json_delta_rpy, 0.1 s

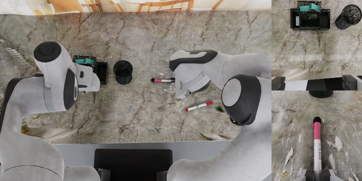R 485 -180 13, 1 50 -87, 100 -1 0, 10. L 329 222 292, -2 0 -100, 0 -100 0, 75. Camera 48 -7 1126, 32 1 -95, 3 -100 0

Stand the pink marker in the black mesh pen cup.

{"right": {"position": {"x": -0.1, "y": 2.3, "z": 19.6}, "rotation": {"roll": -1.1, "pitch": 3.1, "yaw": -2.6}, "grip": 0.06}, "left": {"grip": 1.00}}
